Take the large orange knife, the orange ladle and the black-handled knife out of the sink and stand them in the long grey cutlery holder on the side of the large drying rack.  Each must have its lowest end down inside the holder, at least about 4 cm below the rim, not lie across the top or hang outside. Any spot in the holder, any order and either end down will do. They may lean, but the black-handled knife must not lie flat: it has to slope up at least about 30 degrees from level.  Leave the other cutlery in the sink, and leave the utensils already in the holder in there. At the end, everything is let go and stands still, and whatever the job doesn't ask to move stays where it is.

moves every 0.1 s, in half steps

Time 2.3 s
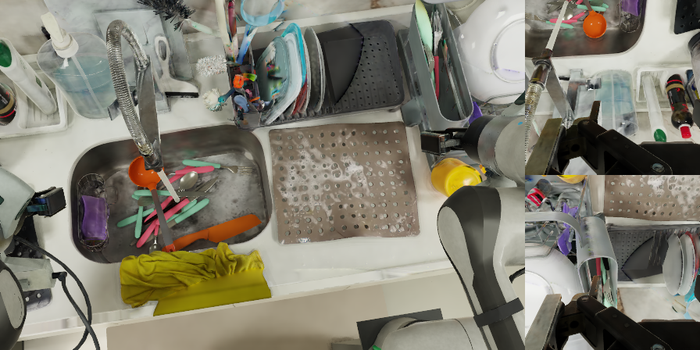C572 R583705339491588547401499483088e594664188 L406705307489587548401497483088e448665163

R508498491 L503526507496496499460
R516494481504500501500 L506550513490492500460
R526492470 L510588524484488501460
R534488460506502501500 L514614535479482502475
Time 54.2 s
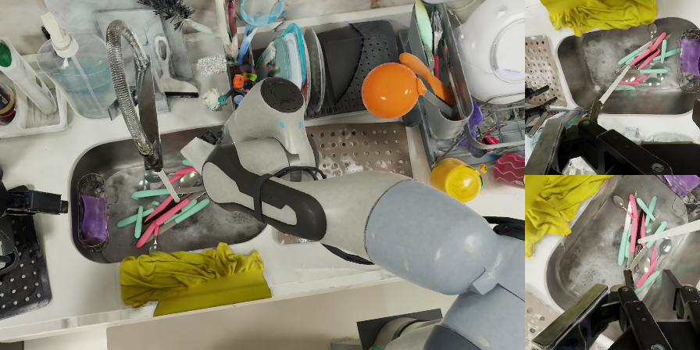C572 R476758332462592493430476567033e569640260 L410717304534593515406534502088e451644193

R439666470515488499500
R437666468514486501500
R433666469514488503500
R429666468511490504500
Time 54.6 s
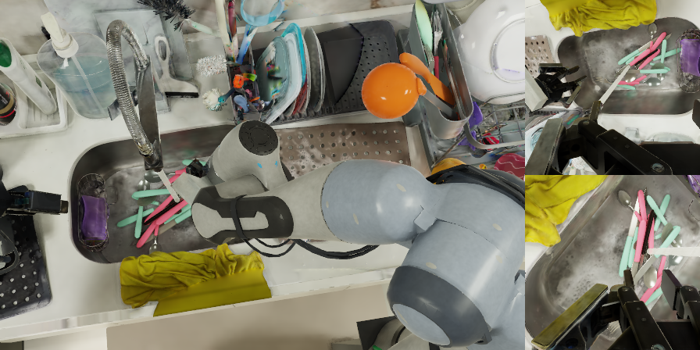C572 R468783327463593496426473562033e560648277 L410717304534593515406534502088e451644193

R423662475507496505500
R416656484503498507500
R404642500497504507500
R396632513490508510500
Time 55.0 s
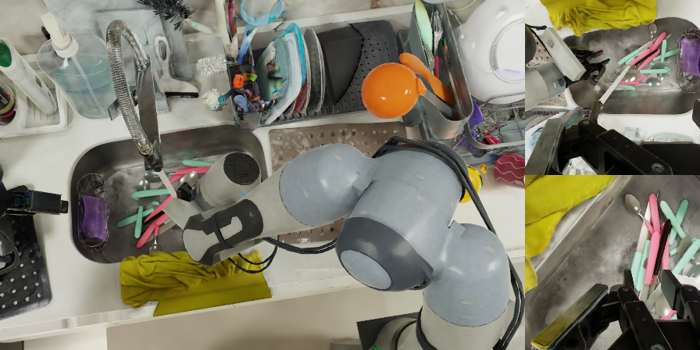C572 R458806323461592495427473563033e547663293 L410717304534593515406534502088e451644193

R394614524484512511500
R392602530482514511500
R398586533480514510500
R401576528480514510500
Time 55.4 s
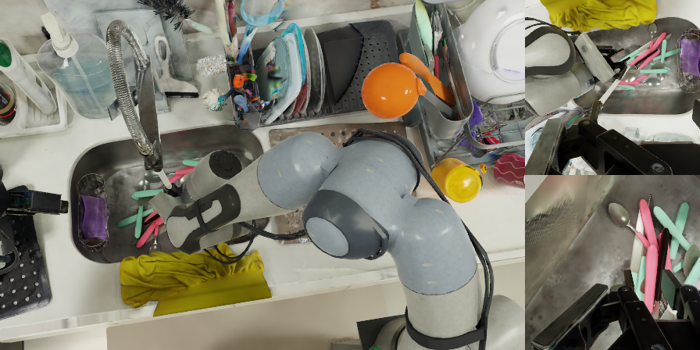C572 R446823326457590488433477570033e539680303 L410717304534593515406534502088e451644193

R410564521480512508500
R415556516482512507500
R427548510487510506500
R436542506491508506500
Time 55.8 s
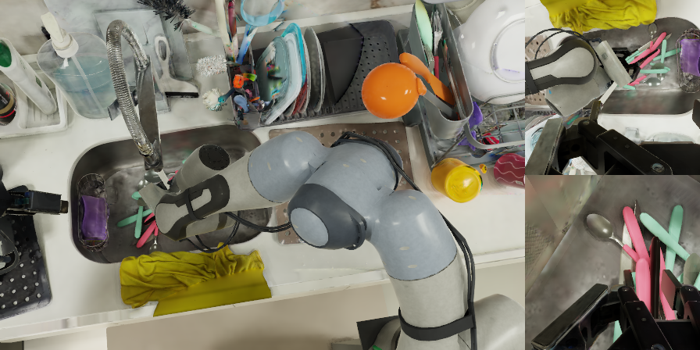C572 R437832328454587483438482576033e535693307 L410717304534593515406534502088e451644193

R453526503495504505500
R467510502e481524492
R476498499e485506491
R482490501
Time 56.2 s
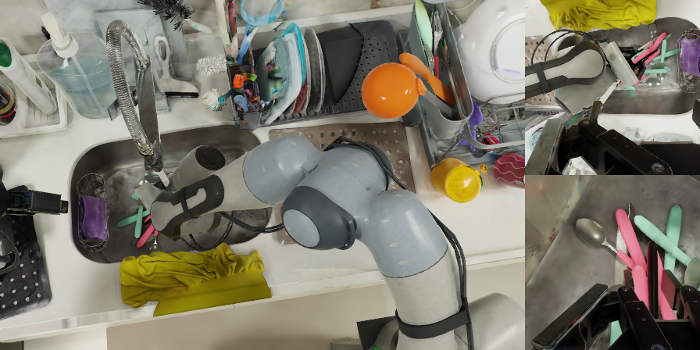C572 R433836329453586482440484578033e533698308 L410717304534593515406534502088e451644193

R484486497
R488488498
R493490497
R496492497
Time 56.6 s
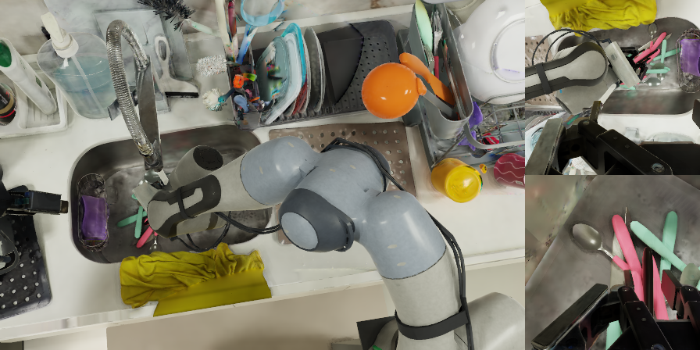C572 R431835329452586482439483578033e532698307 L410717304534593515406534502088e451644193

R498494498
R502494500
R502494500
R504496501
